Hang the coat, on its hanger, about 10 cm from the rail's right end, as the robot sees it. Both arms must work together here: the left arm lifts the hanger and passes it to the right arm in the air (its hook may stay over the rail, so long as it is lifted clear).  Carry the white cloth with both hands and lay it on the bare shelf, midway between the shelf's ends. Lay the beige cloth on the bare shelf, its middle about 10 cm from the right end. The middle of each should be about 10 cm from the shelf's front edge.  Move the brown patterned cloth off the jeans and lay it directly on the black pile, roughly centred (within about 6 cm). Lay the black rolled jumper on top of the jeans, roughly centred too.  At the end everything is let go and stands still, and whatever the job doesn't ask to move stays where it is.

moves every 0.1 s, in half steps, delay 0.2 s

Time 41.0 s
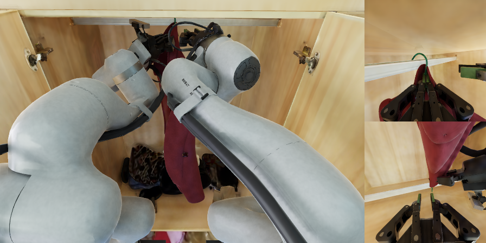C535 R505537433469497595405500469032e552580274 L495542453567469567571502430005e450567293

L524498504
L522498505504502501495
L522498505
L522500505504502501495
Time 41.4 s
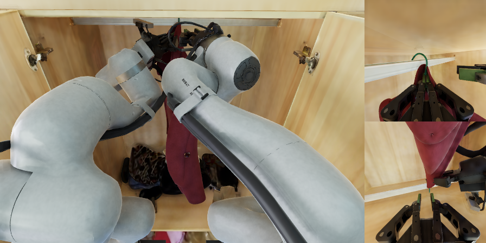C535 R505537433469497595405500469032e552580274 L499542453568469566570502429005e450567294

L517500506
L511500506
L506500506
L503500505
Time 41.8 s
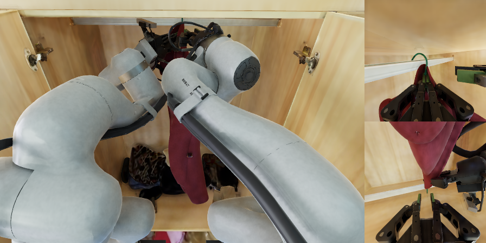C535 R505537433469497595405500469032e552580274 L501542453570469565569502427005e450566294

L503500505
L501500504
hold
hold
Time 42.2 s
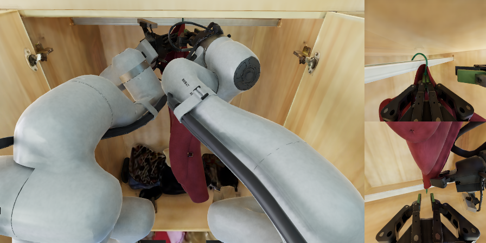C535 R505537433469497595405500469032e552580274 L502542453569469565569503428005e450566295

hold
hold
hold
hold
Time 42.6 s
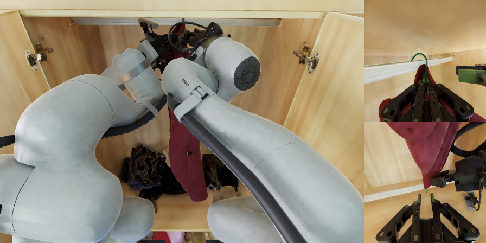C535 R505537433469497595405500469032e553579275 L502542453569469565569504428005e450566295

R492494523502498501500
R484486547504496501500
R476480566506496502500
R471476575506496502500
R474476565506498500500
R479476558
